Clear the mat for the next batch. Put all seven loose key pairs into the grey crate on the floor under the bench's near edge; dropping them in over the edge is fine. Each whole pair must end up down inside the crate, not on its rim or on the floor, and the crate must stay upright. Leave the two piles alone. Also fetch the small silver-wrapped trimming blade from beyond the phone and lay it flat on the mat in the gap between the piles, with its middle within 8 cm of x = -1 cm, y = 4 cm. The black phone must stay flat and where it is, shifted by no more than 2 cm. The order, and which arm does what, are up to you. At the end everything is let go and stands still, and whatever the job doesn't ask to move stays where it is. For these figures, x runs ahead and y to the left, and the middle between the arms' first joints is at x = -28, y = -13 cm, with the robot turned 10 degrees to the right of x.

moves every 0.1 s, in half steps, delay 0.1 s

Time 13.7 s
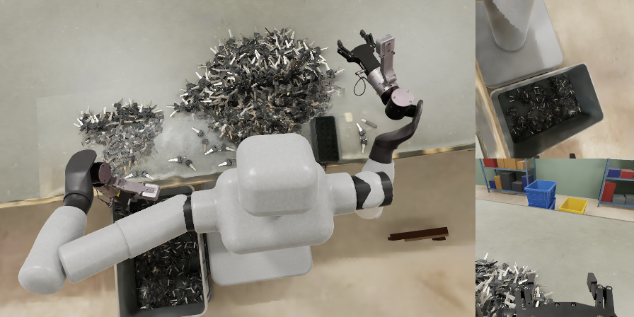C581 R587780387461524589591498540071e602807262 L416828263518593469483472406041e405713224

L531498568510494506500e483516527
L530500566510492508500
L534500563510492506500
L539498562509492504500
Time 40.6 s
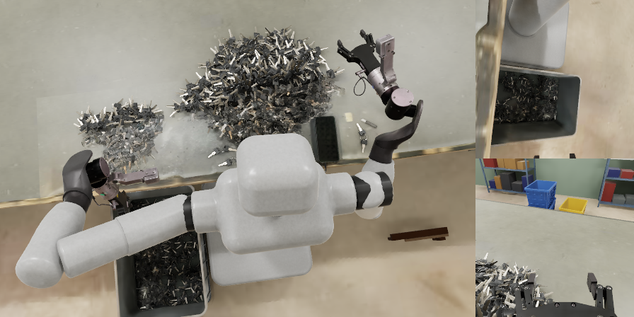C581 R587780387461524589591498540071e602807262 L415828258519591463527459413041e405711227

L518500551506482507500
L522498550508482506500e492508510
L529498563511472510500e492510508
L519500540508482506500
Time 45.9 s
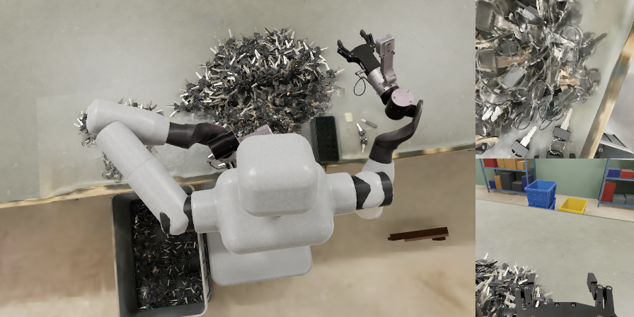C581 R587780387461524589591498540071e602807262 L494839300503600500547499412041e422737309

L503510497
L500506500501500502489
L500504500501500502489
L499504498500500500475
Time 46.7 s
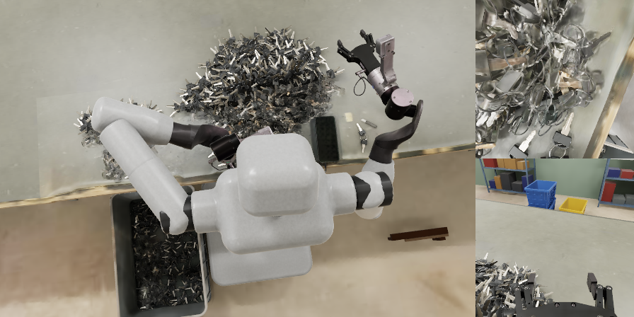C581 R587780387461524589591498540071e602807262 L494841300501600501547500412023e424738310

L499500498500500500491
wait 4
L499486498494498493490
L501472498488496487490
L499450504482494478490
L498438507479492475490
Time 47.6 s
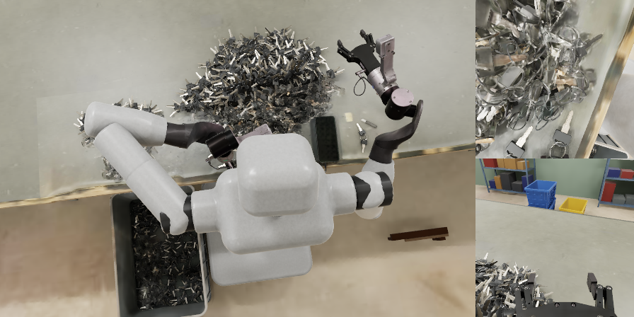C581 R587780387461524589591498540071e602807262 L494837299508599494548490413023e418737305

L482430511479488475490
L472428512479488475490
L451446511484486479490e442478400
L436464509488486487490e453480403
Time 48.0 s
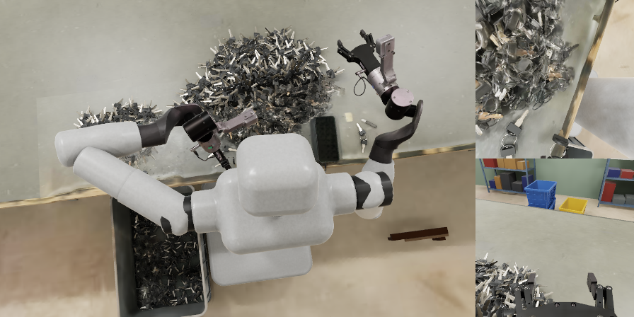C581 R587780387461524589591498540071e602807262 L491825298527594478549467419023e405735288

L431472504489486490490
L431484504497486495490
L426492503499486498490
L427494499500486500490
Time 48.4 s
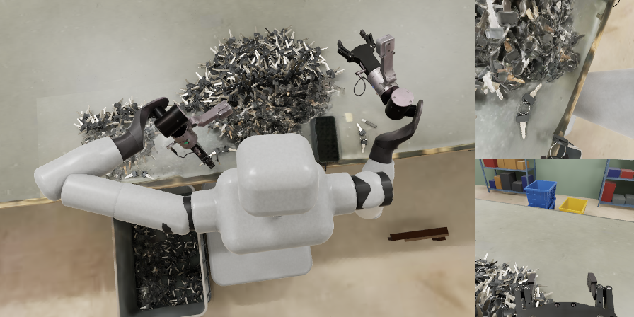C581 R587780387461524589591498540071e602807262 L477821299534591475553460425023e397734269

L457496503502490499490
L459498501504490501490
L439498498507492502490
L429496496509488502490
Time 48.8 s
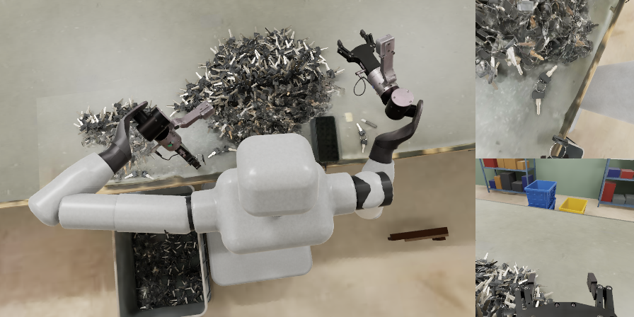C581 R587780387461524589591498540071e602807262 L465821298534592479558462428023e395737255

L462494498506492500490
L464494491506494498490
L444496486508496498490
L434496485509492495490
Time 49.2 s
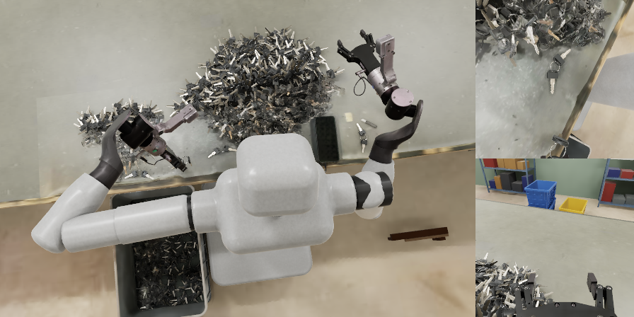C581 R587780387461524589591498540071e602807262 L454820296534593485561466428023e396742240

L460498490505494497490
L460500482501496496490e513484457
L447498473502500491490e518472450
L432502462500498492490
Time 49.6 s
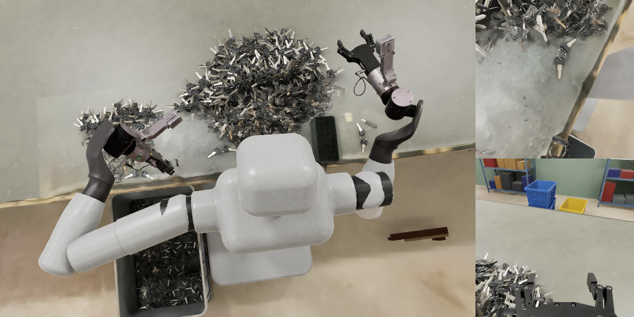C581 R587780387461524589591498540071e602807262 L445820293537592489560467427023e399745227

L456502476
L460500475498500494490
L451500465497504490490e509464481
L437502457495502491490e507442488
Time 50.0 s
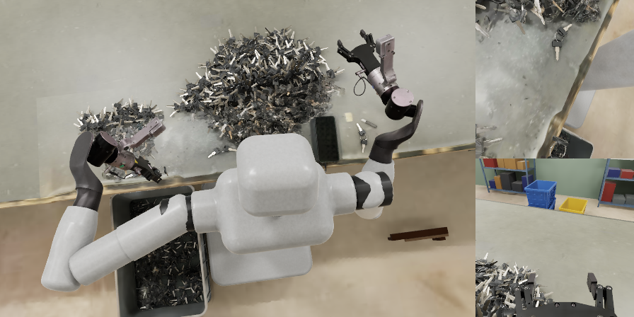C581 R587780387461524589591498540071e602807262 L435820287543590488557464426023e402741219

L459504470495502495490
L463508464491502498490
L462508452491506496490
L451510441491504496490
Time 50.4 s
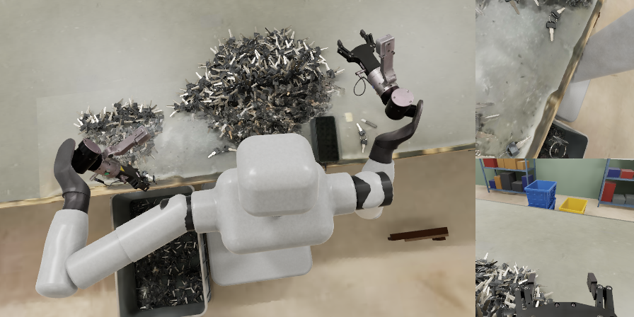C581 R587780387461524589591498540071e602807262 L427821280546587484553459426023e403733218

L458514435490504501490
L465516433488504507490
L473514437489504507490e509454504
L485508459493502504490e506454513
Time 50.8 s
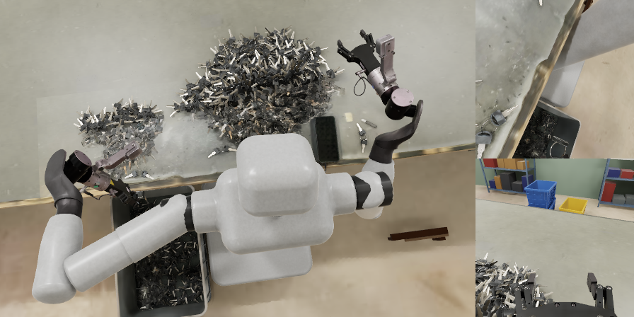C581 R587780387461524589591498540071e602807262 L419824268543587477551455427023e405726217

L486508462492502508490
L487510466494502508490
L489508468496502507490
L493508473498500507490e506466513
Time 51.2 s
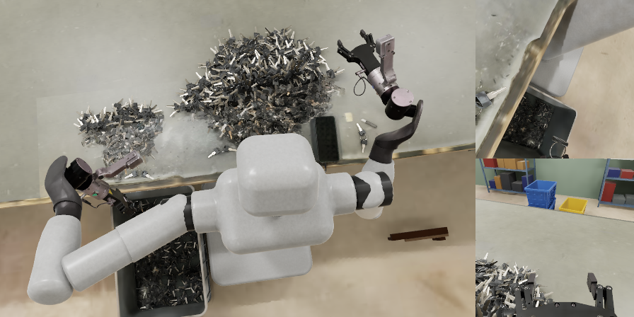C581 R587780387461524589591498540071e602807262 L416826260539588472552454428023e406720218

L495506481497500505490e503462520
L494502479495502503490
L496502485497502503490
L494504487
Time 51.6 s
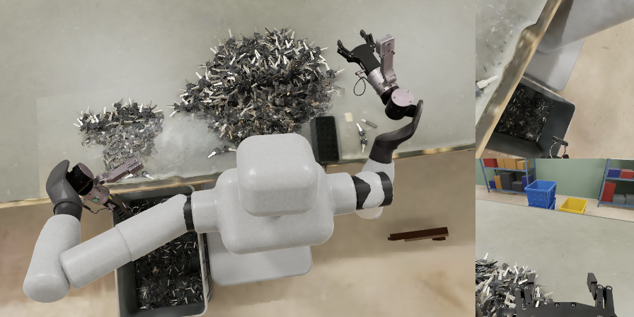C581 R587780387461524589591498540071e602807262 L414827256536588470553454429023e407715220

L496504486499500504490e503480512
L494504487e502476516
L497500490497502503519
L499498496498500501519
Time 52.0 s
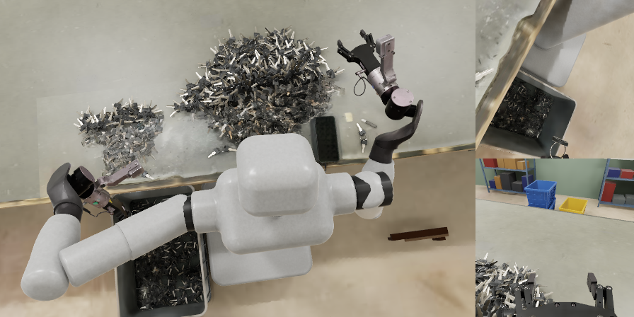C581 R587780387461524589591498540071e602807262 L414828254533589469554455429025e407712222

L501498502500500500515
hold
hold
hold
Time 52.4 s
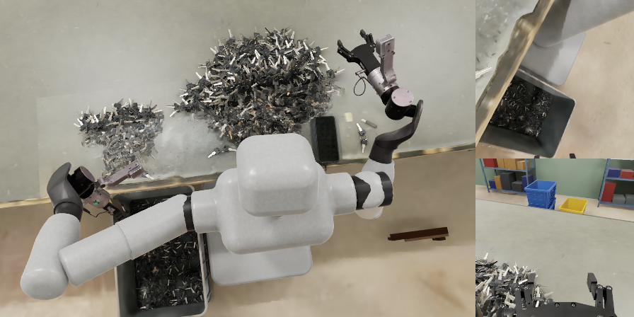C581 R587780387461524589591498540071e602807262 L413828253533589468554455429041e407711222

hold
hold
hold
hold
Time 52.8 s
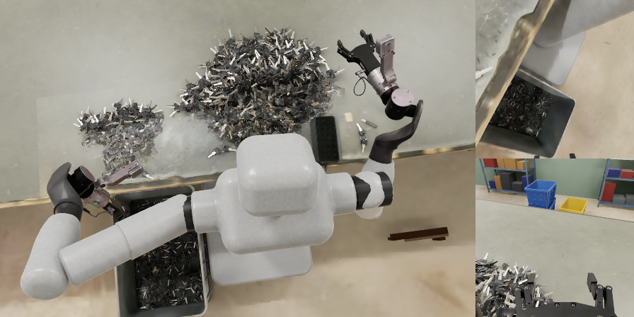C581 R587780387461524589591498540071e602807262 L413828253533589468554455429041e407712222

hold
L508500521501492498500
L515500540505484497500
L518500559508478498500
L519500570508476498500
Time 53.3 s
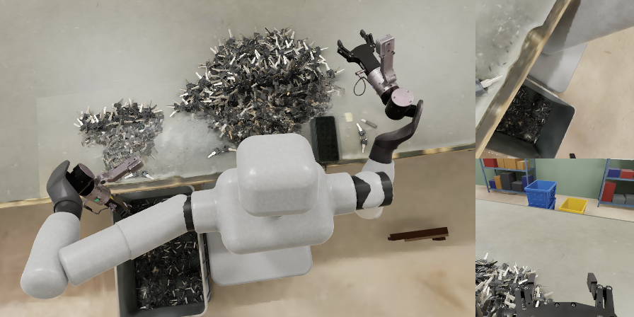C581 R587780387461524589591498540071e602807262 L416828258537589473559455433041e406713222

L518500566508480498500e488512516
L521500565507482504500e490508515
L527500561504484507500
L535500561504486507500
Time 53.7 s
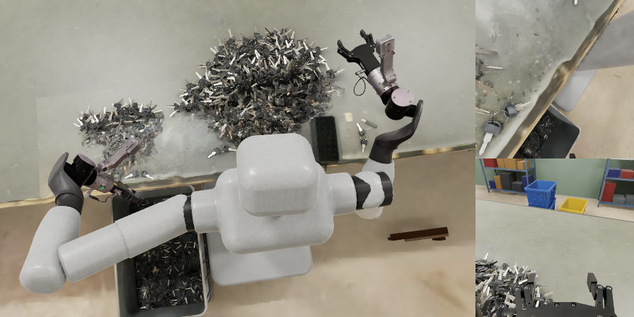C581 R587780387461524589591498540071e602807262 L420828271540590483569458441041e404716224

L541500561505488509500
L549498557505490511500
L552498554505492511500
L557498549502492508500
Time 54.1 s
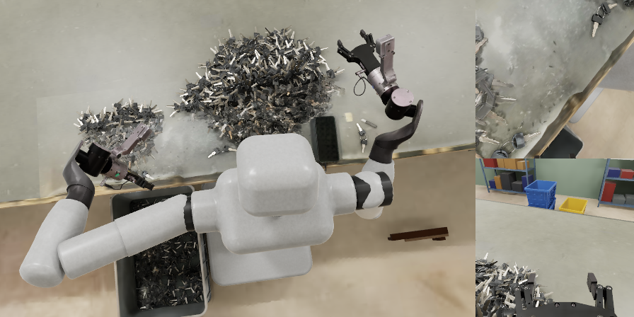C581 R587780387461524589591498540071e602807262 L428828283534593488578465448041e402721227

L562498547499492504500
L561498544499494504500
L561498542500494500500
L565498541500494494500
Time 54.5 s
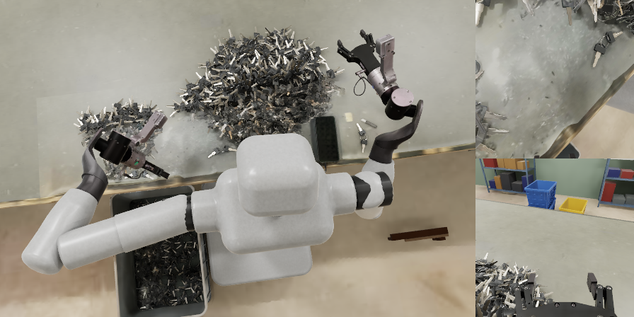C581 R587780387461524589591498540071e602807262 L440828291532594489583467454041e398729232

L562500537500496494500
L563500535501502496500
L567498532503506497500
L568498529505506497500
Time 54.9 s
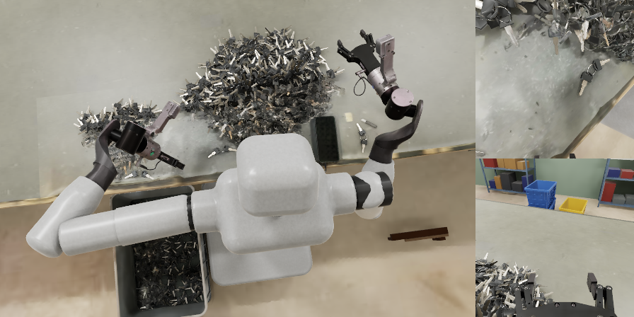C581 R587780387461524589591498540071e602807262 L453827298535593489582464456041e395737241

L567500526509514502500
L564504522512520507500
L559502517510520508500
L547506514508520508500
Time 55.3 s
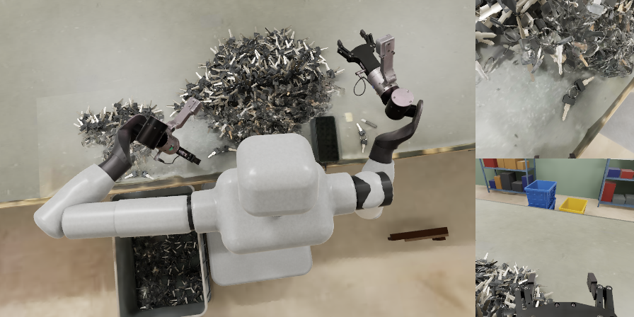C581 R587780387461524589591498540071e602807262 L466828302532594491579469447041e395744252

L537508515509520512500
L532508512509518510500
L522504506506512507500
L518506506503510505500
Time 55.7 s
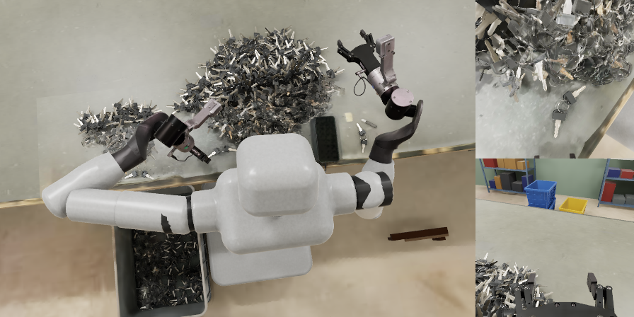C581 R587780387461524589591498540071e602807262 L473829305524597493574477436041e396748263

L516506506506510507500
L514506507503510505500
L514506505503508505500
L512506507504508507500
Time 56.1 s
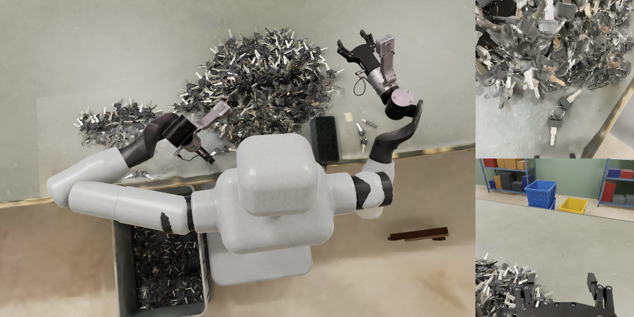C581 R587780387461524589591498540071e602807262 L476831305520598494570482431041e397750269

L514506507503508505500e510488539
L512504505503506503500e507480533
L502502506
L499500504
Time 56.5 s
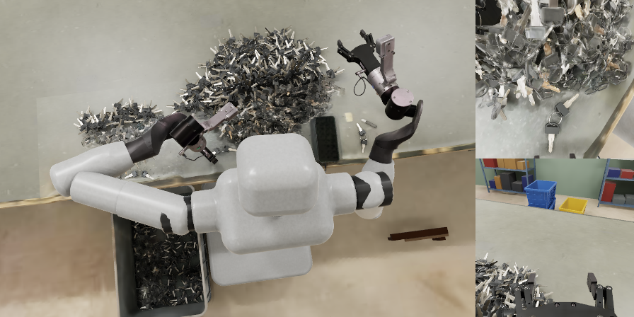C581 R587780387461524589591498540071e602807262 L478832306517598495567485428041e399748275

hold
hold
L511510511505500505500
L524518519508500508500
L527520516508502508500
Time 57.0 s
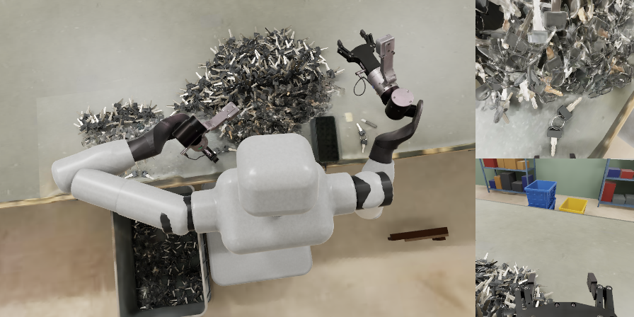C581 R587780387461524589591498540071e602807262 L479833307514599498568489428041e400748278

L521520515506502509500
L518516512506500507500e523488546
L510516508e518484535
L502514506
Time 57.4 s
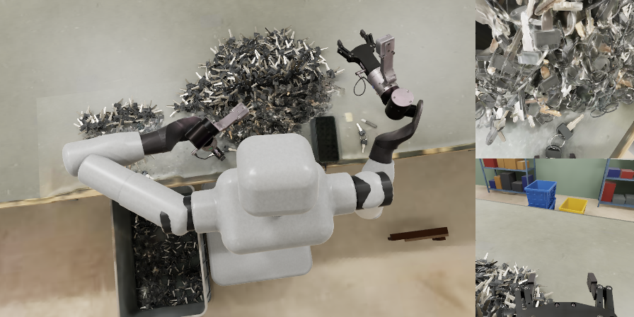C581 R587780387461524589591498540071e602807262 L483837310510599502568495427041e404749287

L501516504501500504500
L503516503
L504516501501500502500
L502512501
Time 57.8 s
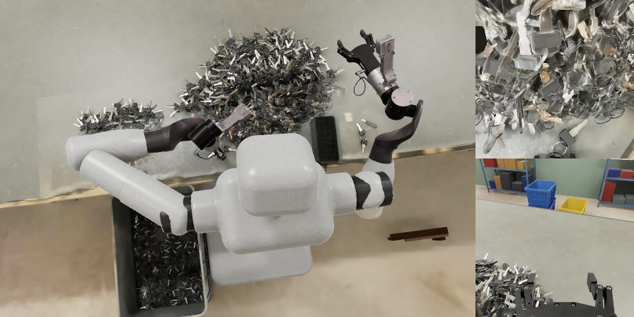C581 R587780387461524589591498540071e602807262 L484839311508600504568497427041e406748290

L500508500500500500490e505486511
L498506499500500500490e505482511
L498504499501500502475
L499504496500500500480
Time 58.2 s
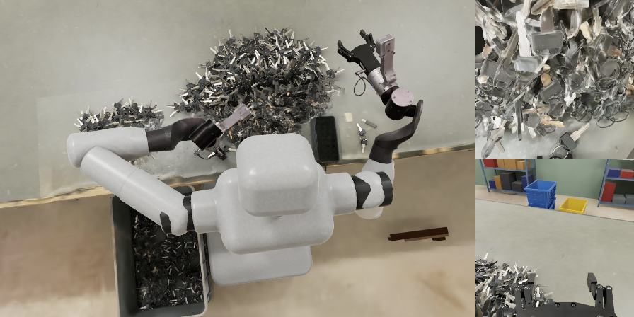C581 R587780387461524589591498540071e602807262 L484840311508600504568498427030e407747292

L499502498500500500487
L498502499498500501491
L498502499498500501492
L498502501500500500492
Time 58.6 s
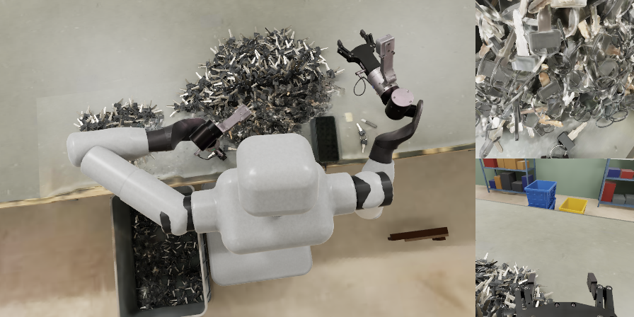C581 R587780387461524589591498540071e602807262 L484840311508600504568498427022e407747292

hold
hold
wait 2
L499486498496496493490
L499470498492494486490
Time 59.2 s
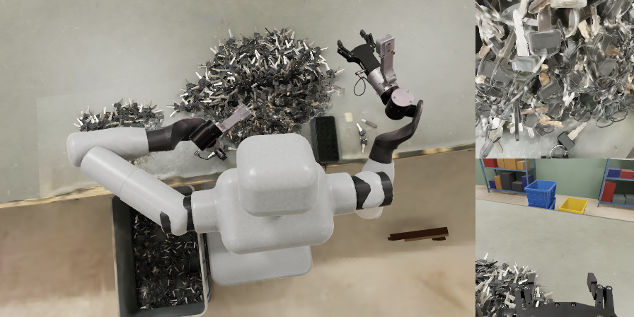C581 R587780387461524589591498540071e602807262 L484840311509600503568496427022e406746291

L499444502489490476490
L495430505488488470490
L473422501486486471490
L454422492486486473490e463472386
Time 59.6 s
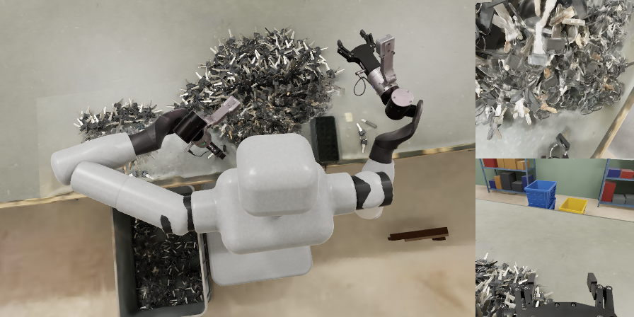C581 R587780387461524589591498540071e602807262 L484830309527596494570476433022e400743278

L437448490493488481490
L430474486497492490490
L432484477496494493490
L434488476498496499490
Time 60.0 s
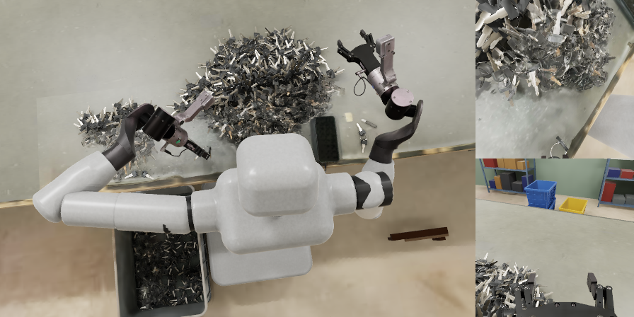C581 R587780387461524589591498540071e602807262 L472821305538592490570464438022e395740257

L432494477
L433496474502498501490
L460496484
L464496481501500502490
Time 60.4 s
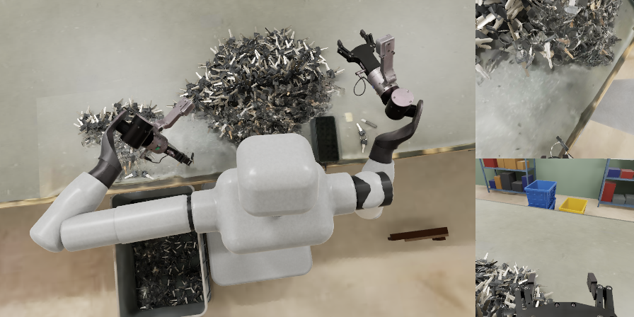C581 R587780387461524589591498540071e602807262 L458820301538592491571464439022e395741241

L447498473501504504490
L438498469502504501490
L464498481e509478464
L461498477498500499490e509470471
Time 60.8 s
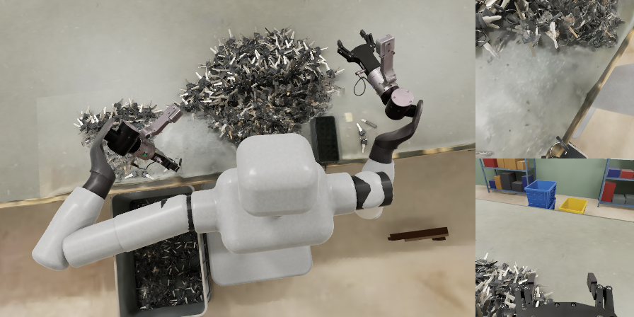C581 R587780387461524589591498540071e602807262 L449820296536593491570466437022e398740231

L445500465495504497490
L433502460495504497490
L459500478
L462500475497502497490
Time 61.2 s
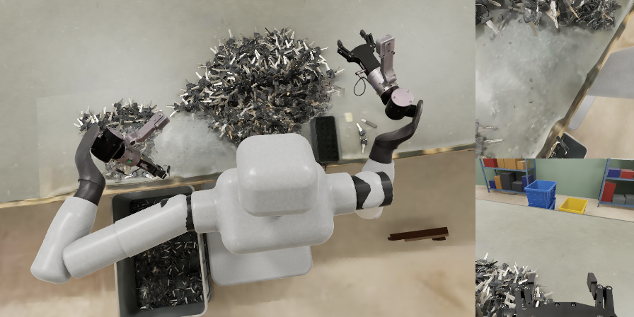C581 R587780387461524589591498540071e602807262 L439820290538592488567464435022e400735224

L451500463494506493490
L436502455492506492490e508458492
L462502473495504495490e503460503
L465506464493504498490
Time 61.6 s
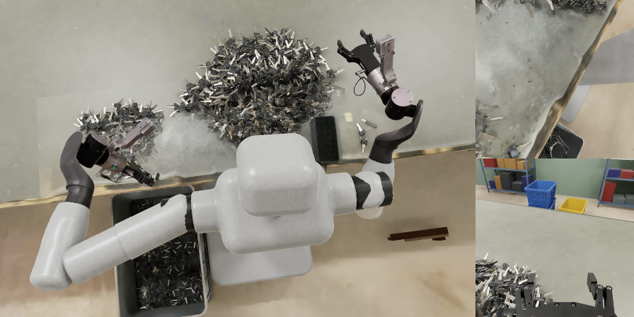C581 R587780387461524589591498540071e602807262 L430820284542589483562459434022e402731222

L462510450493510496490
L451512441491510496490
L472506464495506497490e504468507
L479508460496508501490e506460507
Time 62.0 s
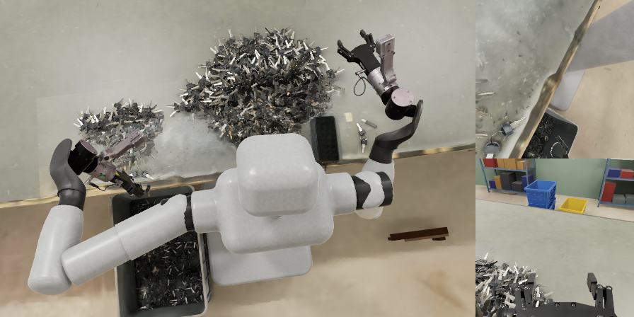C581 R587780387461524589591498540071e602807262 L423821275543587477557454432022e403726221

L474516441495514503490
L472518435495514503490
L482510457496508501490
L487508466499508502490e507466511
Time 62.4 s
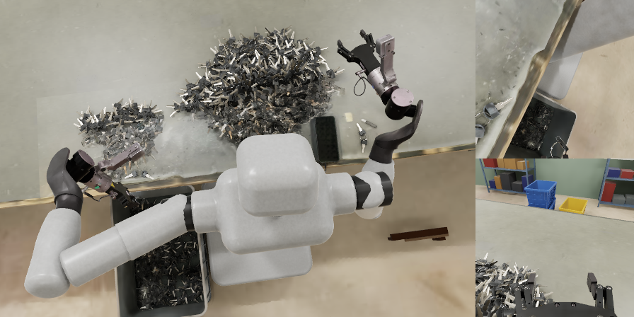C581 R587780387461524589591498540071e602807262 L418824265540587471552453429022e404720221

L487510466499510504490e506460515
L490508461497510505490
L494506471497508505490
L496506478499506502490
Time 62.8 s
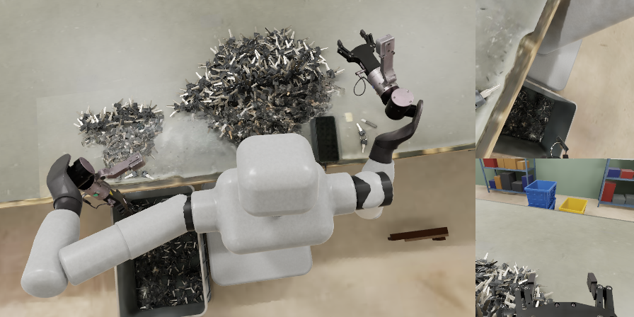C581 R587780387461524589591498540071e602807262 L415826259535588469549454426022e406714222

L498504484501506502490e503480512
L496504485501506502490e504478515
L495502483499506502490
L496504485
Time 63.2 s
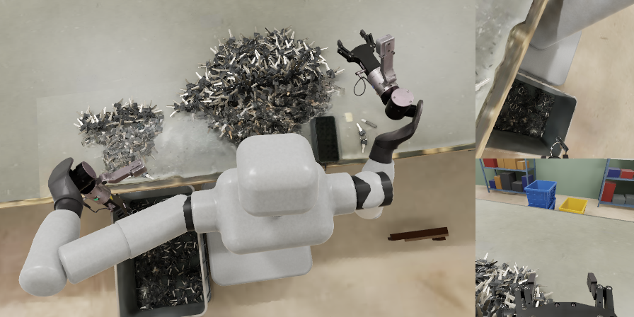C581 R587780387461524589591498540071e602807262 L414827256532589467547455424022e406711224

L496504486499504502490
L500502492498504501520
L501500498500502500520e500492508
L502500499500500500516e500492508
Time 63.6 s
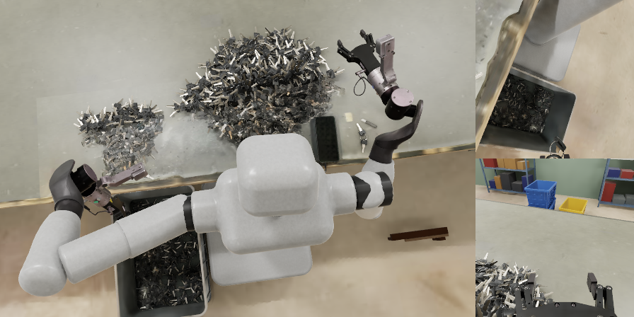C581 R587780387461524589591498540071e602807262 L413828254531589466546455423032e407710224

hold
hold
hold
hold
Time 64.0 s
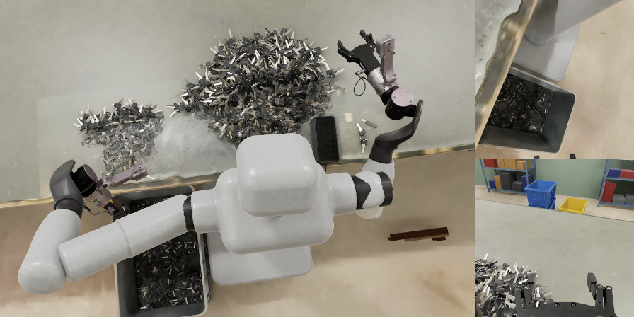C581 R587780387461524589591498540071e602807262 L413828253531589466546455424041e407710225

hold
hold
hold
hold
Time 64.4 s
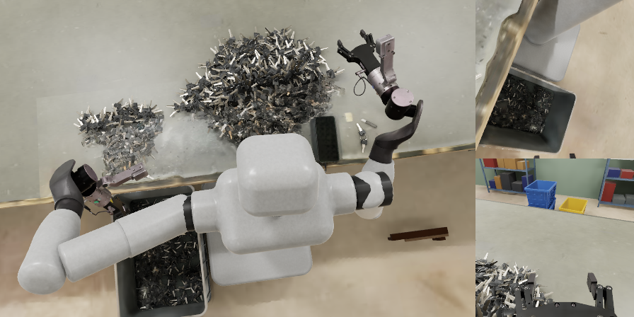C581 R587780387461524589591498540071e602807262 L414828253531589466546455423041e407710225

hold
L499500513505508497500
L500498523509516495500
L500500537515526496500
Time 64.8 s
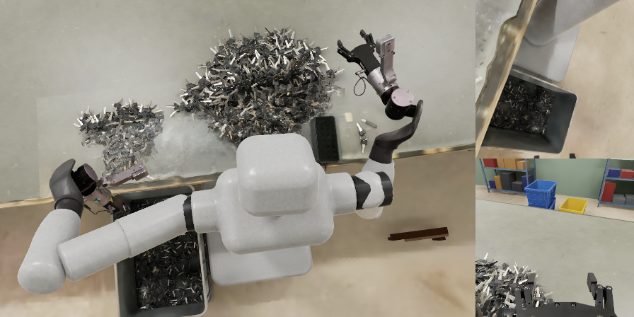C581 R587780387461524589591498540071e602807262 L414828255531589467542456421041e407710225

L500500548519532495500
L502500555521532494500
L503500557522532496500e493504512
L503502557522532498500e495502512
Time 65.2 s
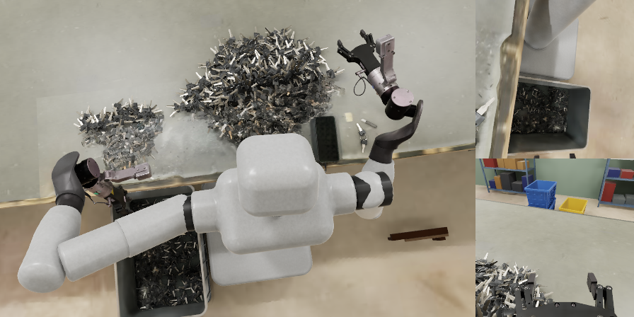C581 R587780387461524589591498540071e602807262 L413828264527592473523466409041e406712225

L503504551521534501500
L505504550521534501500
L510504551521532501500
L508504552519532503500
